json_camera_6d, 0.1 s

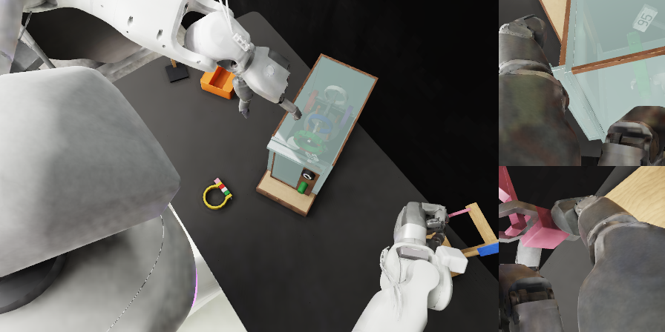R 422 122 797, 89 -15 42, 31 88 -35, 17, tips -46 -80 192, -43 -104 192, -23 -75 100, -5 -78 94, 15 -85 83. L 44 -127 790, 8 29 95, 100 4 -9, 93, tips -56 48 198, -57 155 196, -17 76 102, 2 79 96, 21 80 84. Camera 948, 0 -37 -93
{"right": {"position": [0.422, 0.122, 0.797], "rotation": [0.321, -0.449, -0.834, 0.311, 0.882, -0.355], "gripper": 0.017, "thumb": [-0.046, -0.080, 0.192], "index": [-0.043, -0.104, 0.192], "middle": [-0.023, -0.075, 0.100], "ring": [-0.005, -0.078, 0.094], "little": [0.015, -0.085, 0.083]}, "left": {"position": [0.044, -0.127, 0.790], "rotation": [0.062, -0.957, 0.283, 0.995, 0.037, -0.090], "gripper": 0.093, "thumb": [-0.056, 0.048, 0.198], "index": [-0.057, 0.155, 0.196], "middle": [-0.017, 0.076, 0.102], "ring": [0.002, 0.079, 0.096], "little": [0.021, 0.080, 0.084]}}

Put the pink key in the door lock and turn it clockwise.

{"right": {"position": [0.402, 0.126, 0.793], "rotation": [0.305, -0.472, -0.827, 0.327, 0.868, -0.374], "gripper": 0.000, "thumb": [-0.046, -0.080, 0.192], "index": [-0.043, -0.104, 0.192], "middle": [-0.023, -0.075, 0.100], "ring": [-0.005, -0.078, 0.094], "little": [0.015, -0.085, 0.083]}, "left": {"position": [0.044, -0.127, 0.790], "rotation": [0.061, -0.957, 0.283, 0.995, 0.036, -0.091], "gripper": 0.095, "thumb": [-0.056, 0.048, 0.198], "index": [-0.057, 0.155, 0.196], "middle": [-0.017, 0.076, 0.102], "ring": [0.002, 0.079, 0.096], "little": [0.021, 0.080, 0.084]}}
